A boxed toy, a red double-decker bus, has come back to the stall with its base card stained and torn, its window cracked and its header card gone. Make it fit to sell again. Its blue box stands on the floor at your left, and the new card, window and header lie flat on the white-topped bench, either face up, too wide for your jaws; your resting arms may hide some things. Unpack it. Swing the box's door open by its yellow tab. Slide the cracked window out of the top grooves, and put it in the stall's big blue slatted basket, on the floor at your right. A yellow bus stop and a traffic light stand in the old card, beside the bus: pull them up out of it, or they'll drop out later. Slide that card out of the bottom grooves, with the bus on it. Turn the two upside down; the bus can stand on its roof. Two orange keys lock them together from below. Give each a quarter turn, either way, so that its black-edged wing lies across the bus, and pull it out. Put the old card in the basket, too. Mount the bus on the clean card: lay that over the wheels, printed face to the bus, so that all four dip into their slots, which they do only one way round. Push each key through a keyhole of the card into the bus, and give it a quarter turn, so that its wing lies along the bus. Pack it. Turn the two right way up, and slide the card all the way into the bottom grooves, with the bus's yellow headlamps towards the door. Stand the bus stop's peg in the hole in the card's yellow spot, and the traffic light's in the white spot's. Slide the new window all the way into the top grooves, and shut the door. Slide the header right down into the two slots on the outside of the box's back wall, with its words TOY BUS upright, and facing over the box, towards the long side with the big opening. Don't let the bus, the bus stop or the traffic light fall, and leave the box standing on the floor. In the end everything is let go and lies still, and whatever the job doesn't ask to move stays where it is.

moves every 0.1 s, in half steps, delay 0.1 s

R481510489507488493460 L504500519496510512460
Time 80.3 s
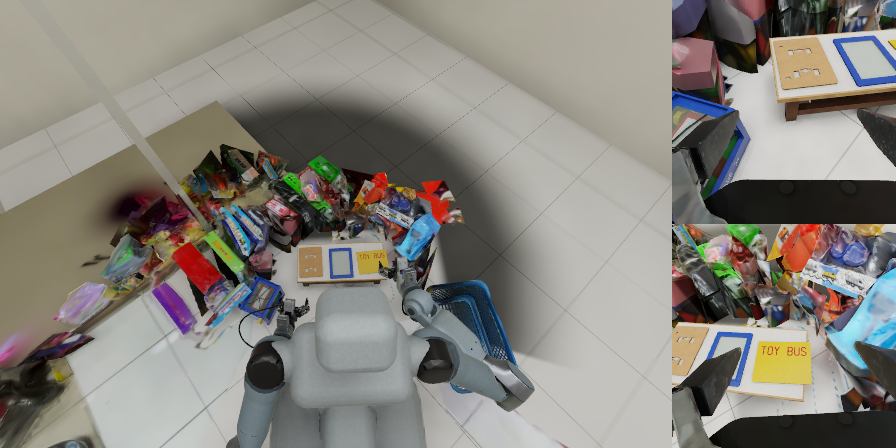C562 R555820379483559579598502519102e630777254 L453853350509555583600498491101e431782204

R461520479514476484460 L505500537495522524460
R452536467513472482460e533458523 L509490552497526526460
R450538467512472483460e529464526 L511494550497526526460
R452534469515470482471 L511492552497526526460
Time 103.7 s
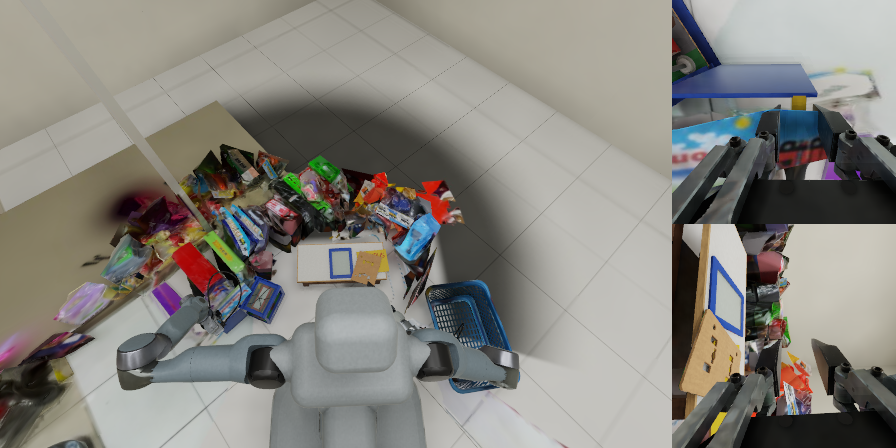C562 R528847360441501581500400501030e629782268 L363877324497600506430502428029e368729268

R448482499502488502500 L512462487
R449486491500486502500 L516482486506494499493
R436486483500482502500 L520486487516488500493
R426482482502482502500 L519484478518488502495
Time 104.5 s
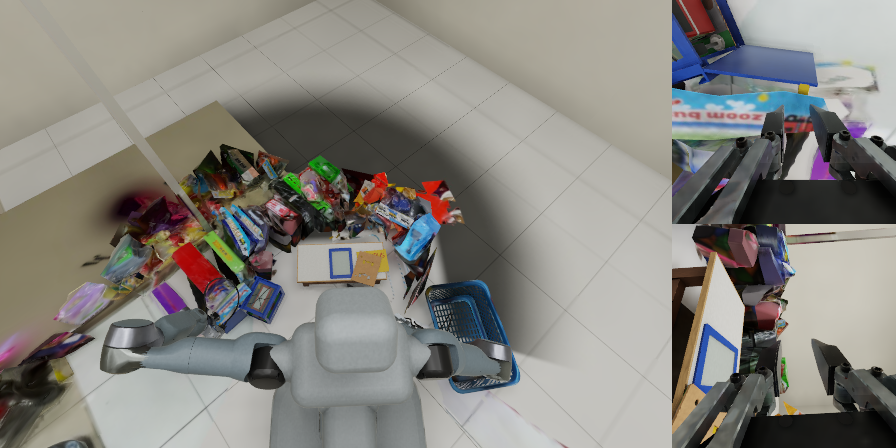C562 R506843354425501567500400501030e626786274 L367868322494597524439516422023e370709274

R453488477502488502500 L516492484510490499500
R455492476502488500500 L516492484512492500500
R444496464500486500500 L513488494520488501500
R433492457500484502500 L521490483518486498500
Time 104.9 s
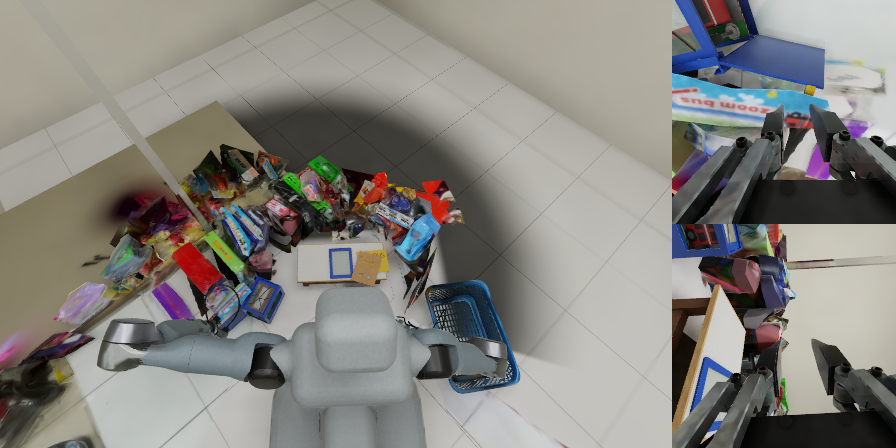C562 R495842348419500559500400500030e624788276 L370865321490593536445525420023e370706275

R456494470500488502500 L516494486510492499500
R481494489 L518494488516490498500
R494496499 L521488495529482498500
R496498499 L529496480531480494500
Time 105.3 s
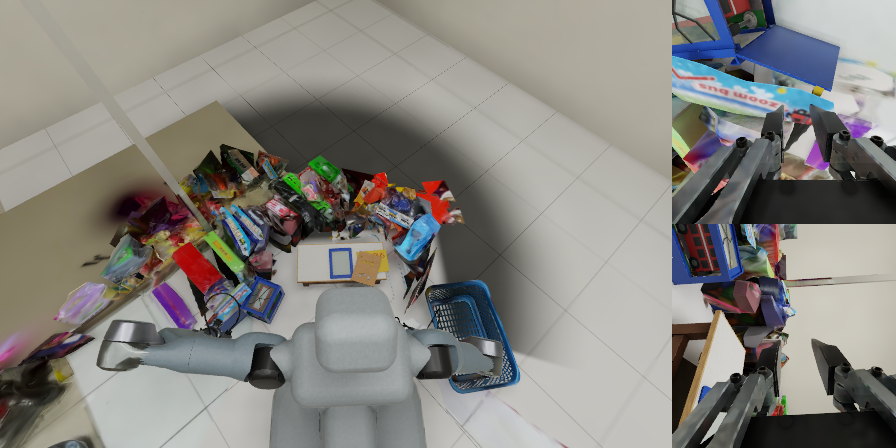C562 R490841345417500555500400501030e623790277 L372862320486586549453538421023e370709274

R496498497 L530498484531482494500
R496498497 L526502483531482494500
R496498497 L528504490533484492500
R496498497 L522510489531484492500
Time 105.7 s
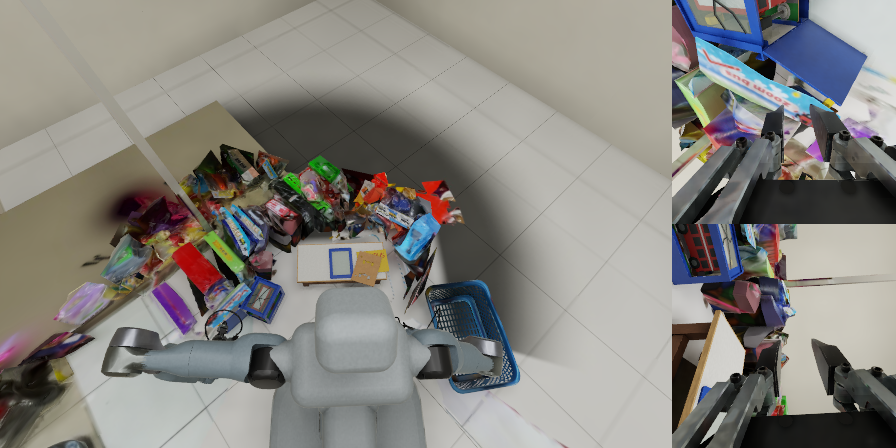C562 R490841345417500555500400501030e623790277 L379861320483571568465560428023e368720270

R496498497 L517512490531484492500
R496498499 L519516492533486492500
L519520491533488492500
L517524492533488492500
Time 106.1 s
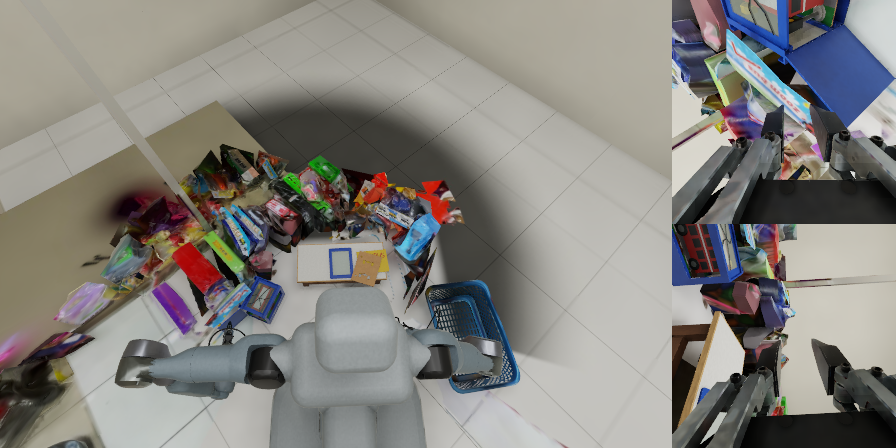C562 R489841345417500555501400501030e623790277 L384863320480552583476579444023e369738264

L517526496534490490500
L516530500534492488500
L510532501534490490500
L510536503534492490500
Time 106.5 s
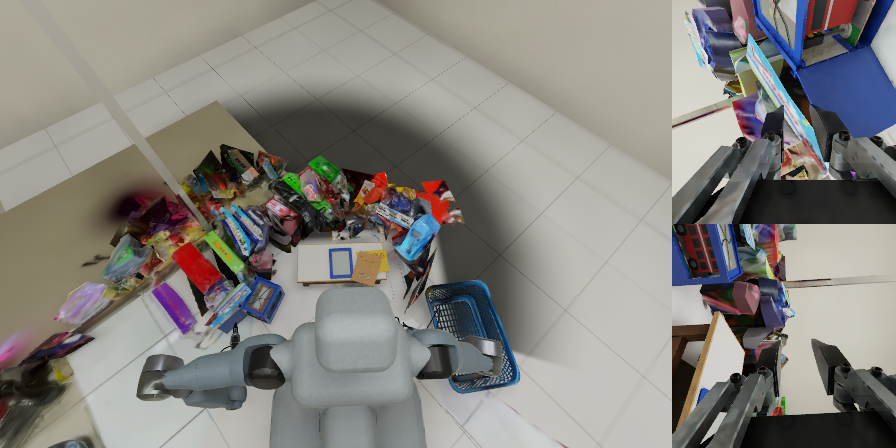C562 R489841345416500555501400501030e622790277 L389867320478532592487593465023e375759256

L511538506536494491500e563604436
L511538506536494491500e578604434
L500538500534492490500
L494524501521496497500
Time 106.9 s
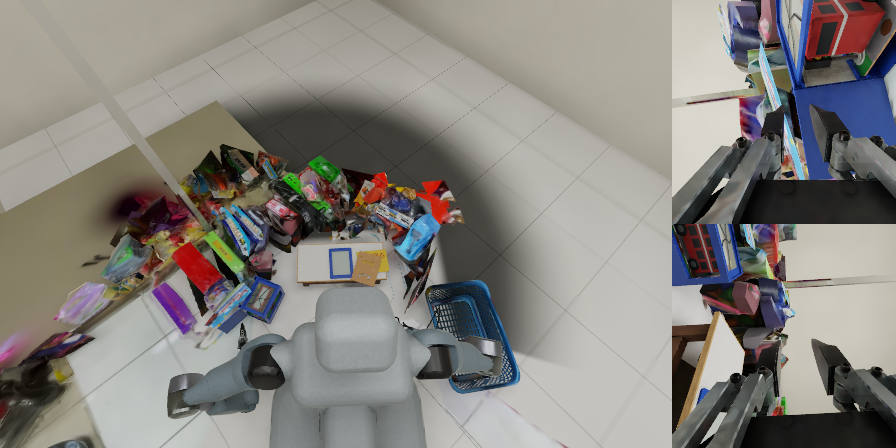C562 R489841345416500555501400501030e622790277 L394875321477509597498600490023e387778247

L486514514510496501500
L487506522508496501500e525520481
L495504525506498499500e525518477
L486504514504496499500
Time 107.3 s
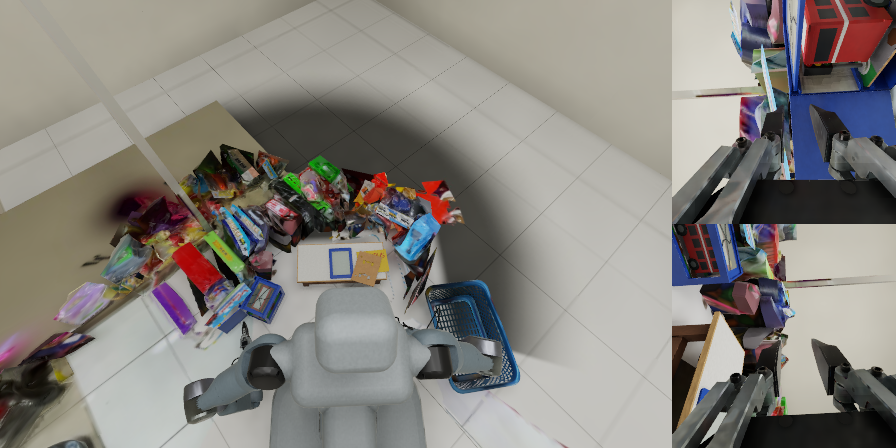C562 R489841345416500555501400501030e622790277 L394877325476503597498600496023e394786244

L488504513
L496504514504500499500
L496502516e523514481
L494504513504498499500e528514475
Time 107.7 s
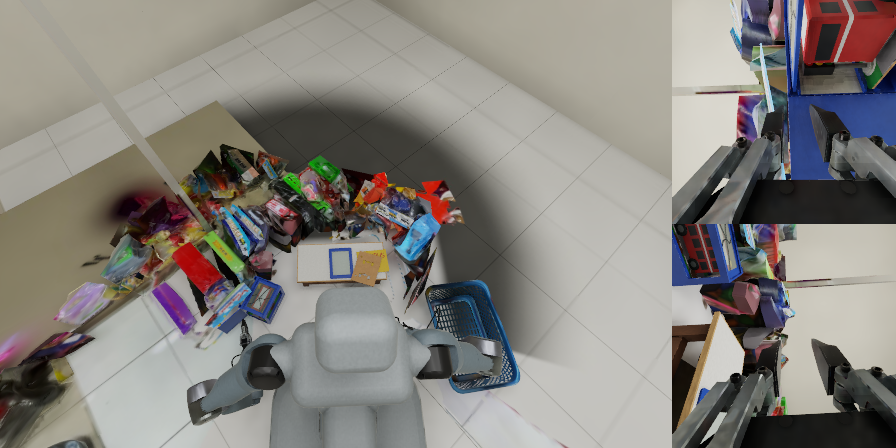C562 R489841345416500555501400501030e622790277 L394877329477501597499600499023e397788243

L485502504504494499500
L492502501
L496500501
hold
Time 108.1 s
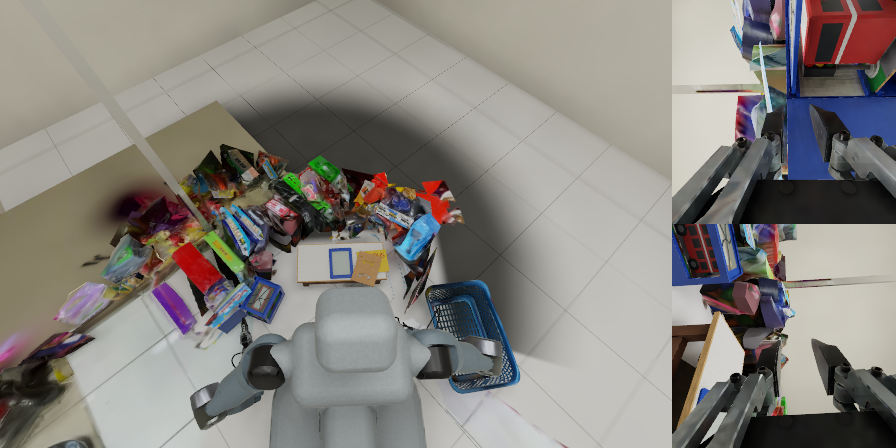C562 R489841345416500555501400501030e622790277 L392878329475500597500600500023e400790241

hold
L506500515
L514500530
L511498524
L511498520e514504484
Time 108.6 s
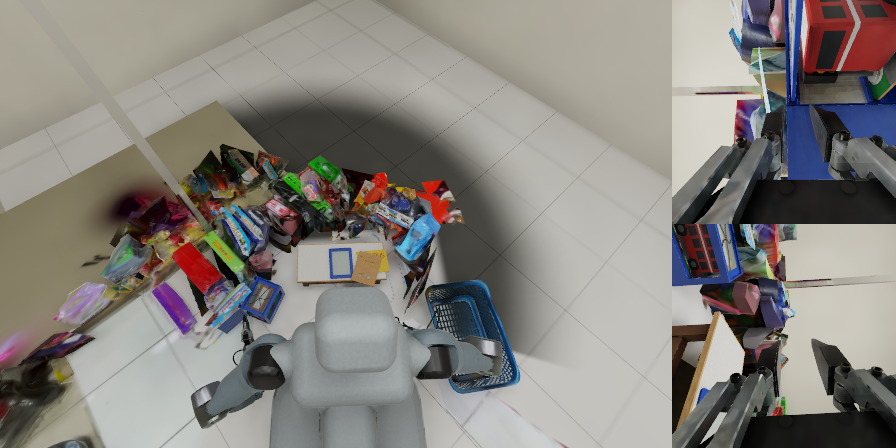C562 R489841345416500555501400501030e622790277 L393878333475499597500600501023e401791241

L511500520e519506480
L504498519500494500500
L503498510
L507500509
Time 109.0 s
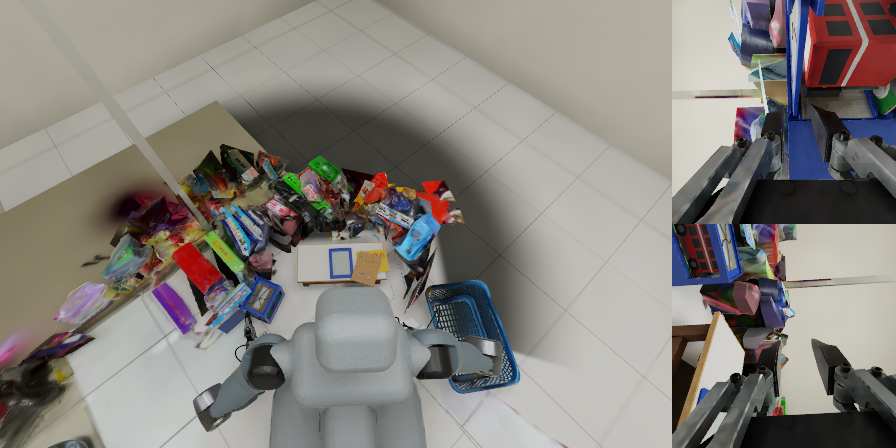C562 R489841345416500555501400501030e622790277 L395878336474499597499600500023e403792239

L504500513
L506500515e514506488
L508500513e516506484
L501500508
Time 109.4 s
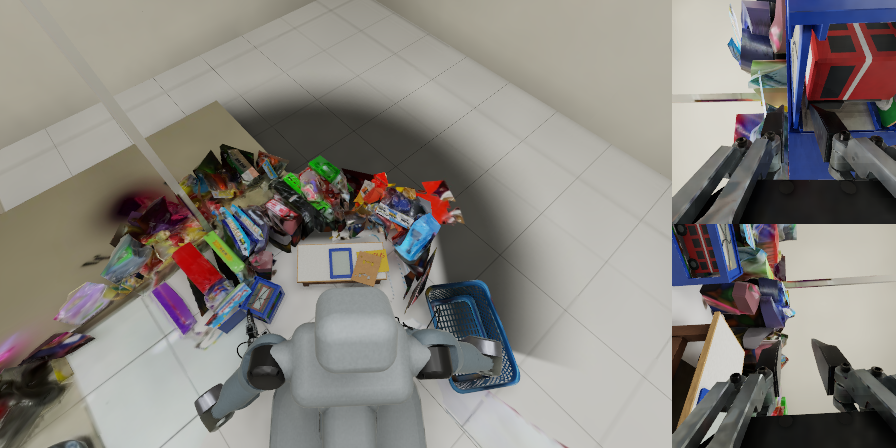C562 R489841345416500555501400501030e622790277 L397878339474499597500600500023e404793239

L501498508
L503500504
L502500502
L500500500500500500476
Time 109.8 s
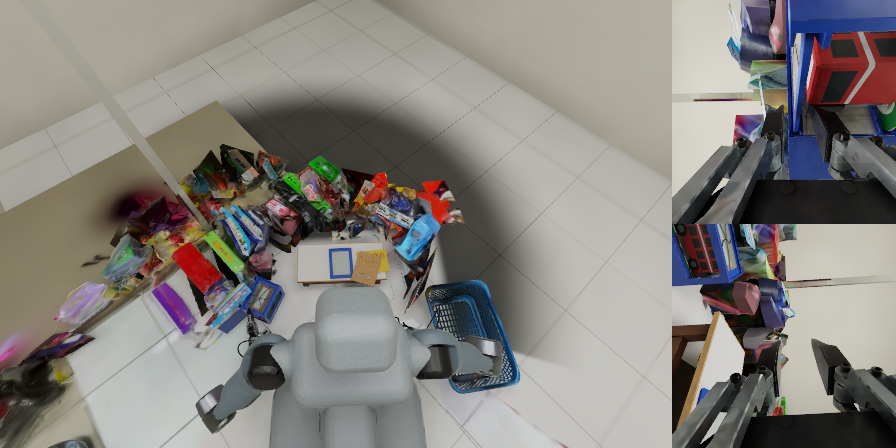C562 R489841345416500555501400501030e622790277 L397878340474500597500600500023e405793238

L500500500500500500476
L500500500500500500486
hold
hold
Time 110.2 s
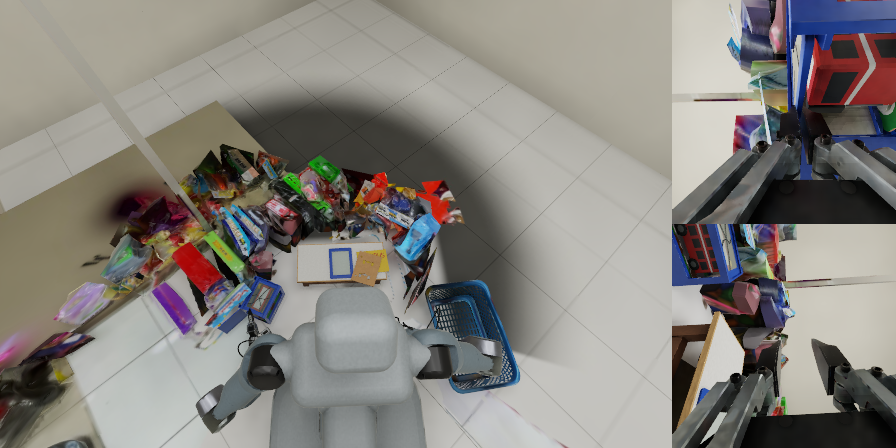C562 R489841345416500555501400501030e622790277 L397878340474499597500600500004e405793238

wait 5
L492500483
L486500466
L475500444
L471500433
L475500446e511490465
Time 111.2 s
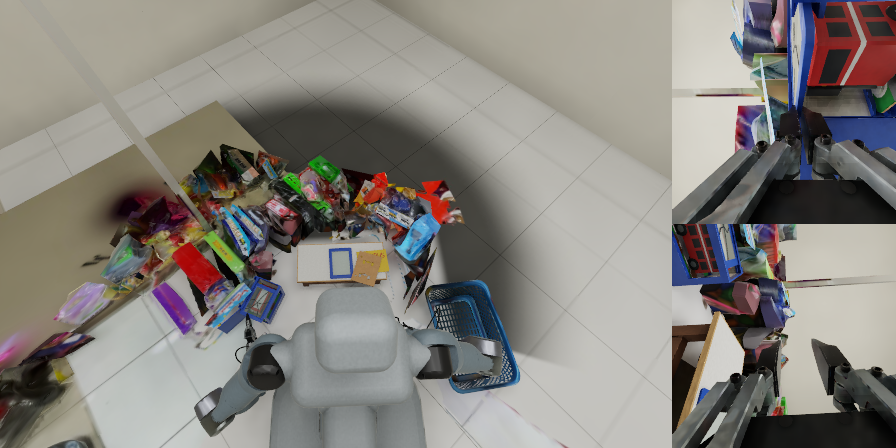C562 R489841345416500555501400501030e622790277 L394878331474499597500600501004e405792235

L475500448e517492462
L468500437
L472502442
L475502444
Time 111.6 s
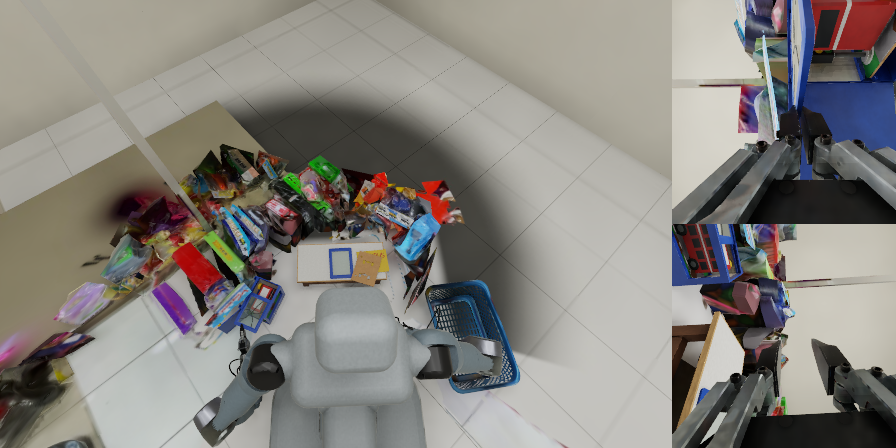C562 R489841345416500555501400501030e622790277 L389878320474500597500600500004e407790229

L472500438
L475500444e520494468
L475500444e525496467
L466498435
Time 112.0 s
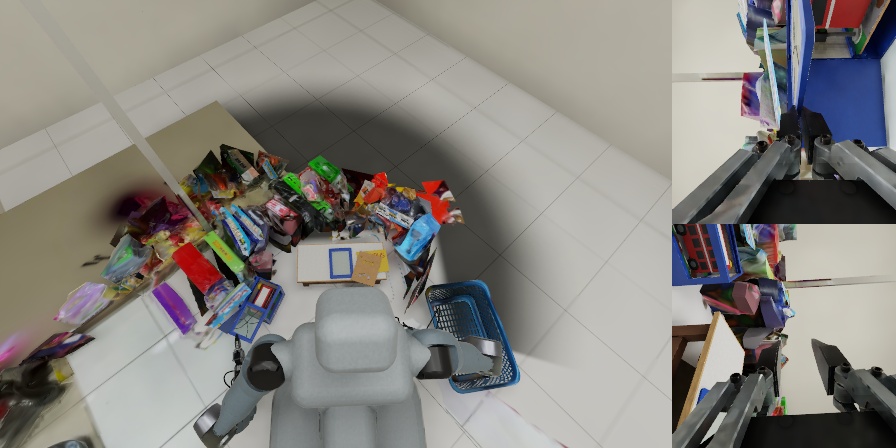C562 R489841345416500555501400501030e622790277 L385878310475499597501600501004e409788225

L470500441
L485474460
L498446467e493446445
L501444474e500446441
